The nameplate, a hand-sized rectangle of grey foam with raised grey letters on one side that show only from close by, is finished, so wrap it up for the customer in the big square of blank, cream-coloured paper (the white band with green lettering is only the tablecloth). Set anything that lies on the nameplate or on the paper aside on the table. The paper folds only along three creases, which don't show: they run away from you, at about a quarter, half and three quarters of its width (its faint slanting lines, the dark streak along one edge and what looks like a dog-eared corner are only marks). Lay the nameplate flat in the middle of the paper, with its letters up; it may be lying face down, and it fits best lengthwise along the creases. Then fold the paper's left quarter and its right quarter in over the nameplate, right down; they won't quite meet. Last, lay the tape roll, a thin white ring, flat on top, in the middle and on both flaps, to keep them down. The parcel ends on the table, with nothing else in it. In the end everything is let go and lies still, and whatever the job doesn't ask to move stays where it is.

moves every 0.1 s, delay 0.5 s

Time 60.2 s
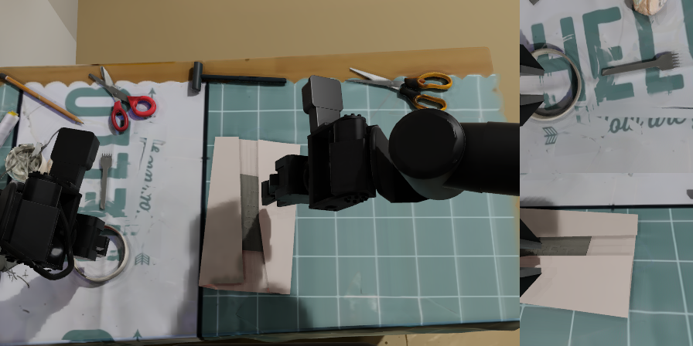C574 R501703296458591500591542501019e598615271 L435704277500600500599500483025e378609236

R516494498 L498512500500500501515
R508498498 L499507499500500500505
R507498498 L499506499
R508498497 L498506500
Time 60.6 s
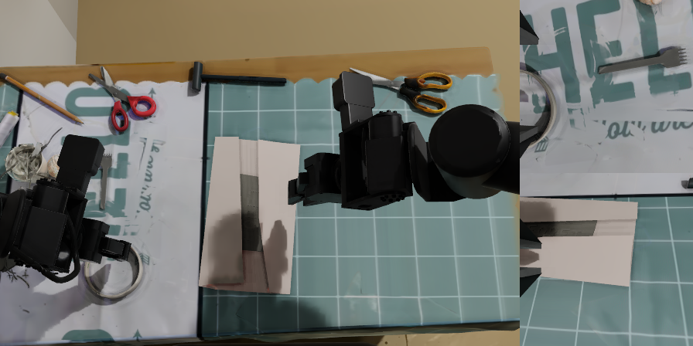C574 R513698295458591500591542501019e607612266 L435711276500600500599500483091e378611237

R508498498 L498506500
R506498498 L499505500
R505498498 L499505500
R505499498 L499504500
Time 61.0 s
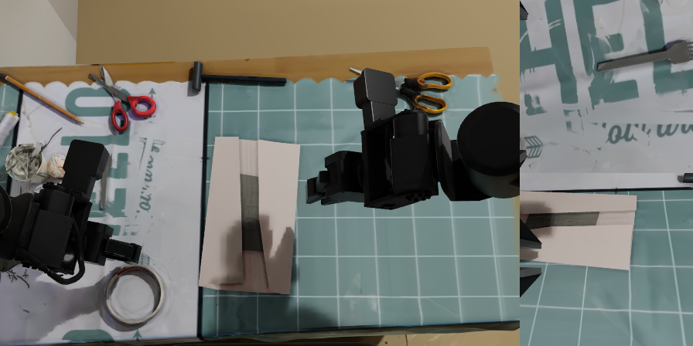C574 R517696295458591500591542501019e611610262 L435714276501600500598500483107e379612239

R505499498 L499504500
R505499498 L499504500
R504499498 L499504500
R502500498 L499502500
